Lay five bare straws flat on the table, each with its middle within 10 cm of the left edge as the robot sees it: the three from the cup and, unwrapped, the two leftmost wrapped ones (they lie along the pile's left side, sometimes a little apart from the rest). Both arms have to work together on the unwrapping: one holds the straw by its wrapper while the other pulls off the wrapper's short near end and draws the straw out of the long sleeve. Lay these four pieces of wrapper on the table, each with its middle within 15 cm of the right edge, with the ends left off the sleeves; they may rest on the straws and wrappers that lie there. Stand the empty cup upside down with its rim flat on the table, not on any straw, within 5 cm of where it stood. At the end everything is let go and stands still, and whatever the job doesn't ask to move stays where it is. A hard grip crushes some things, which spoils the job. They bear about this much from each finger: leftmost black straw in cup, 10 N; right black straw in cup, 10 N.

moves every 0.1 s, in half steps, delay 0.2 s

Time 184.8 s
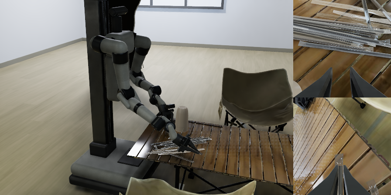C520 R567710602584549474445571457007e471651669 L536708674534571438412500452026e481653775

R500492451510522494494 L520500424500510500500
R504490466507514495494 L517492444497506499500
R505492479505510496494 L515494456499506498500
R502496482503508497494 L509500458499506498500
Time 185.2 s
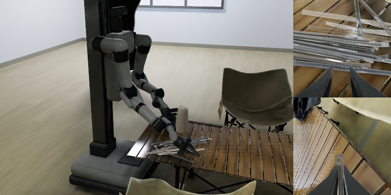C520 R567709594582548468443576469007e475648667 L540709663531571436410500456026e486654765

R499498486501508497494 L507500457499506498500
R499496486501506497494 L511494461
R499496487501506497494 L507494467497504499500
R499496487 L502494473
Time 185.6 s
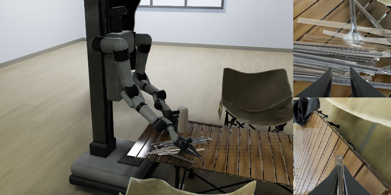C520 R567709592581548466443577472007e477647666 L542710657530571437409500458026e489654759

R499496487502504499494 L502496478500506500500
R499496487 L502496478
R500496489501506497494 L506494476
R498498490 L504496477
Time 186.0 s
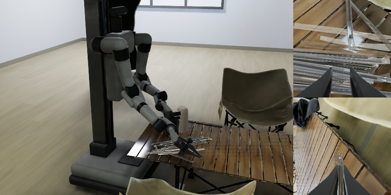C520 R568709591581548466443578474007e478647666 L542710653528571436409500459026e490654756

R496500491 L502496482
R500498494 L499494487
R499496492 L499494492
R499496492 L499496492
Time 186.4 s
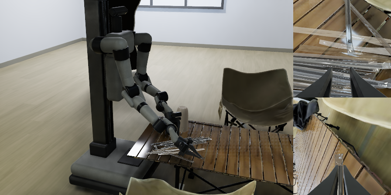C520 R567709591581548465443578475007e478646665 L543711652528571436409499459026e491654754

R498498494 L499496492
R498498494 L499494492
R497498493 L499494492
R497498493 L499494492
R497498493 L499494492
R498498494 L499494492
R500498494 L500496494
R500498496
R499498496
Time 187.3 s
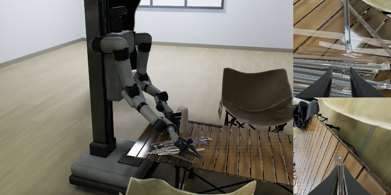C520 R567709590581548465443578475007e478646665 L543710651528571435408500460026e491654754

R498496494
R499498496
hold
hold
hold
R499498496
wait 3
L503500480
L505502464
L507496457497498499500
L510492464
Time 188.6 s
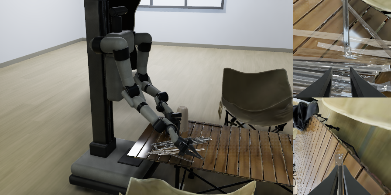C520 R567709590580548465443578476007e478646665 L543711647527572436408500460026e492653751

L509496473
L509498479
L509498484499496498500
L508498488
